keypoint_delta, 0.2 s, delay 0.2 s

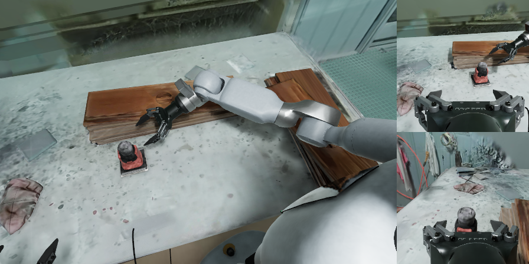R -208 650 425, -82 41 -41, -45 0 89, 89. L -329 473 62, -8 58 81, 99 -1 11, 102. Camera 809, -1 83 56, 100 1 0

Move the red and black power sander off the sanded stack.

R492504495502501496498501504
